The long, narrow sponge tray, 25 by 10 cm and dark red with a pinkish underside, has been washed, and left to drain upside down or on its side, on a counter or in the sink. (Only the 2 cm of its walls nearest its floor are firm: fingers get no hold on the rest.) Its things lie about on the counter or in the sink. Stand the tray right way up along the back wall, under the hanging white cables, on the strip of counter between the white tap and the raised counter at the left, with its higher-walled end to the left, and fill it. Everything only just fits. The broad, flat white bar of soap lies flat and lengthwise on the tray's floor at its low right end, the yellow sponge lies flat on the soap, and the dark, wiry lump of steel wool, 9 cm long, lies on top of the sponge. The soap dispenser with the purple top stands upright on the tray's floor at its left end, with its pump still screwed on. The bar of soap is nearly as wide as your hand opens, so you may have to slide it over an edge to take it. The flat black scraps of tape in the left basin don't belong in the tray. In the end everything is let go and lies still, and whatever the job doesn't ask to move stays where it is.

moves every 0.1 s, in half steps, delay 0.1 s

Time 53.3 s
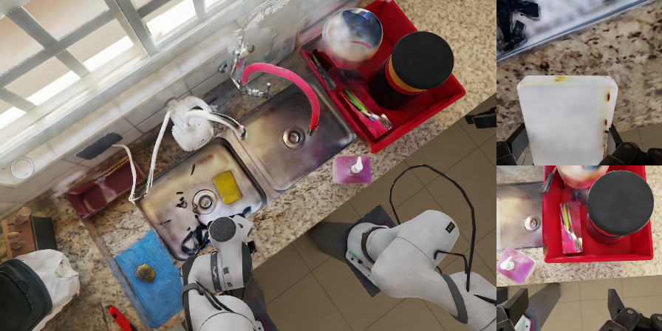C581 R638693310487597523587500550088e659672185 L487797211507595470597501525086e490638161

L494492488
L493492493
L492492497
L493494500
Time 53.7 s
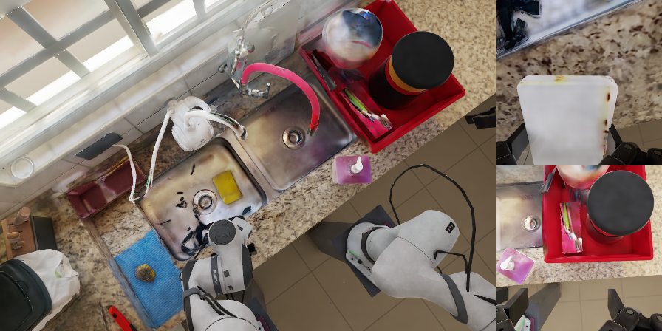C581 R638693310487597523587500550088e659672185 L487796210507595470597500524086e491638159

L496498499
L499500502
hold
hold
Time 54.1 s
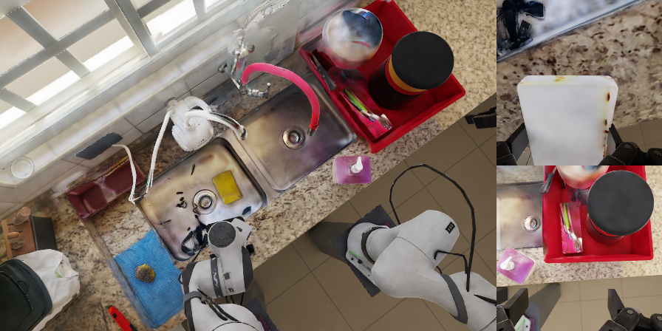C581 R638693310487597523587500550088e659672185 L486796210506596471597501524086e493637158

hold
L503502502
L503502502
L503502502
L503502502
L503502502
L478488504499486497490
L451472508502474497490
L440464510502468497490
L420458513504462498490
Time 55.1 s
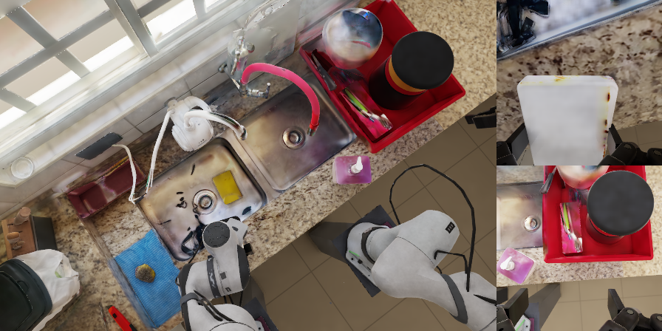C581 R638693310487597523587500550088e659672185 L484795210510595471595500531086e493637157

L412458515504456501490
L434466511504468501490
L433472512504464501490
L433478512504458501490
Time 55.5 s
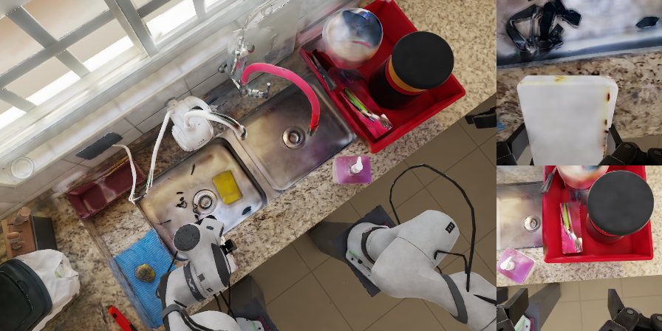C581 R638693310487597523587500550088e659672185 L472790211516596475588498548086e492637155

L424480516506450499490
L415482517506444499490
L414482519504442498490
L416486520504442498490
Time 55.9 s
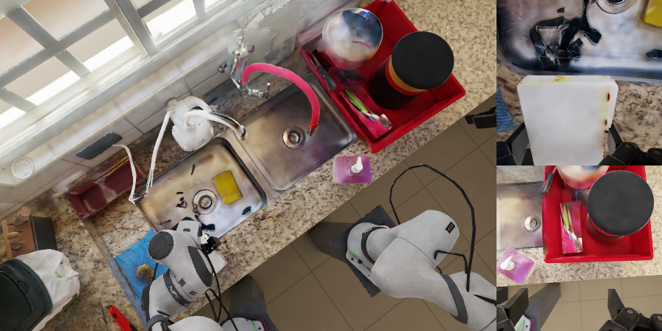C581 R638693310487597523587500550088e659672185 L461788213521596482574496567086e489637155

L416488523502442497490
L417492526503442495490
L416492527503442495490
L415494532503442495490
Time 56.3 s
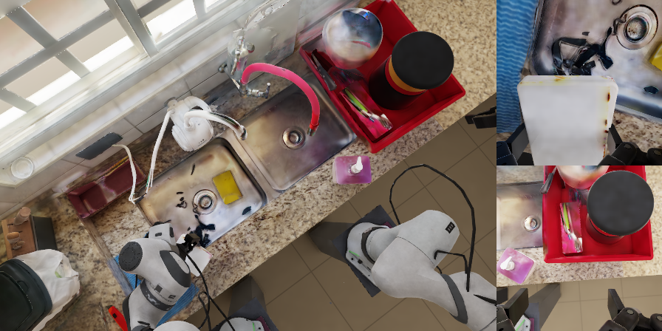C581 R638693310487597523587500550088e659672185 L448786215525596491553494584086e485637155

L413494535503442495490
L411496538503442495490
L410498543505442496490
L408500546504442498490
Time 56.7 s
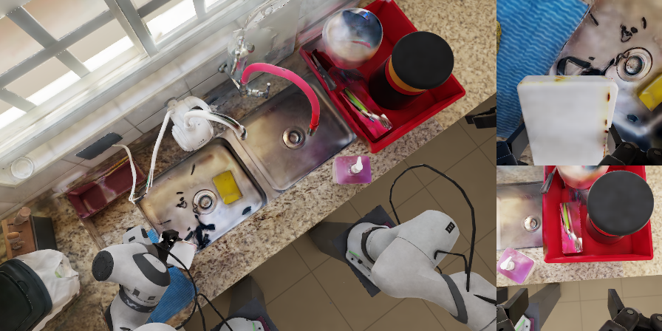C581 R638693310487596523587500550088e659672185 L436784218528596501528491596086e478638157

L406500552504442498490
L403502557504442498490
L426504544503456499490
L425508546503458499490
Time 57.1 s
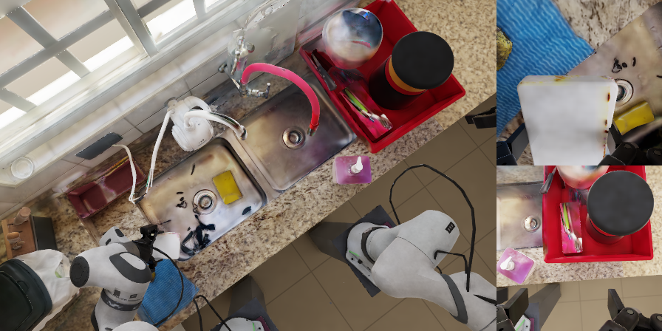C581 R638693310487596523587500550088e659672185 L424783224529595510502489599086e471639159

L422508551503454499490
L432506546503462499490
L426506551503460499490
L420508557502456501490
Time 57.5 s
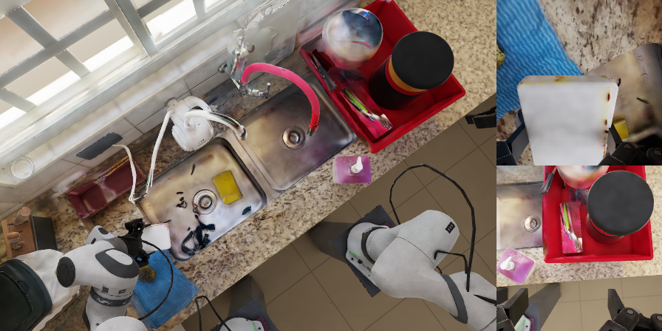C581 R638693310487596523587500550088e659672185 L416783230527595517483488598086e465641161

L427508549502460501490
L423508556503460502490
L419510561503458502490
L425508560503460502490
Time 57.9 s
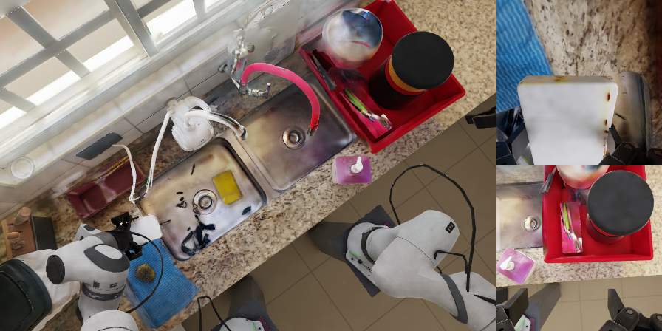C581 R638693310487596523587500550088e659672185 L407783237525594523465487593086e460644163

L426512568502464501490
L427514578502466501490
L427516588502468501490
L440514573501474503490
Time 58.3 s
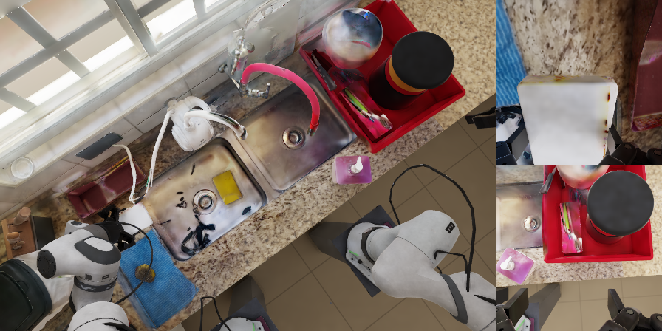C581 R638693310487596523587500550088e659672185 L398784245521594528451486586086e454647167

L447518577501480503490
L451520583499484504490
L450520594499486504490
L456518579498490506490
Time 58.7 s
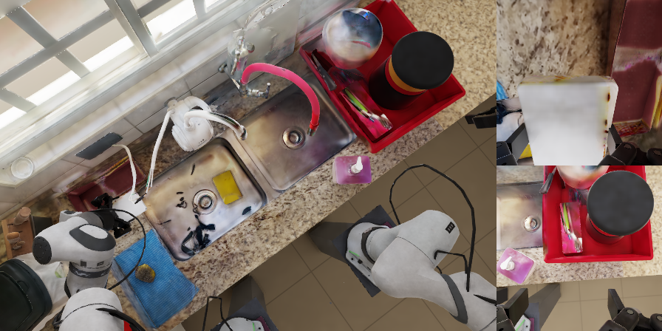C581 R638693310487596523587500550088e659672185 L393785256520593531443485581086e449652171

L455522580497494505490
L455524583495494507490
L452524591497496505490
L461520575495496504490
